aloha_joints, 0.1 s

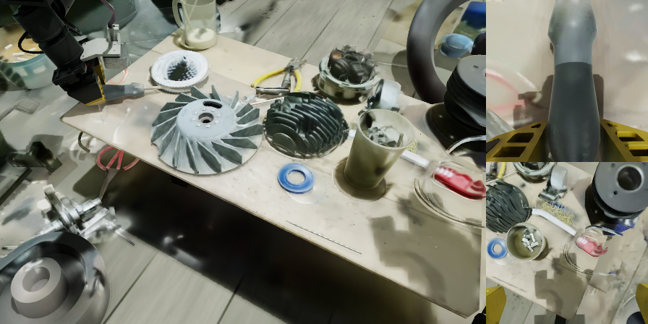R joints -13 76 97 -84 -6 -12, 266 -353 312, 45 1 -89, 1 -100 0, 94. L joints -1 141 115 -60 19 74, 488 245 14, 7 -32 -94, -97 -23 1, 33. Camera -69 -40 475, 65 -1 -76, 2 -100 3
[-0.026, 2.455, 2.007, -1.042, 0.327, 1.299, 0.35, -0.228, 1.330, 1.686, -1.471, -0.108, -0.206, 1.00]

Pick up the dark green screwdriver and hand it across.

[0.045, 2.418, 1.959, -1.062, 0.303, 1.373, 0.25, -0.228, 1.330, 1.686, -1.471, -0.108, -0.206, 1.00]
